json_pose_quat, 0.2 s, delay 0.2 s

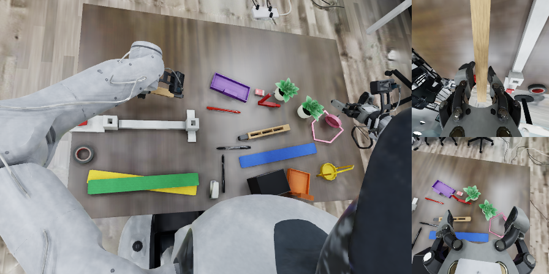R 434 -469 267, 82 16 -56, 19 -98 0, 121. L 506 199 108, 25 -1 -97, -96 13 -25, 26. Camera 141 208 875, 24 -26 -94, -6 -96 26
{"right": {"position": [0.434, -0.469, 0.267], "rotation": [0.045, -0.879, -0.083, -0.468], "gripper": 0.121}, "left": {"position": [0.506, 0.199, 0.108], "rotation": [0.091, -0.652, 0.748, -0.088], "gripper": 0.026}}

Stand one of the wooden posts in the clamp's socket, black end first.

{"left": {"position": [0.486, 0.219, 0.134], "rotation": [0.203, -0.557, 0.802, -0.075], "gripper": 0.000}}
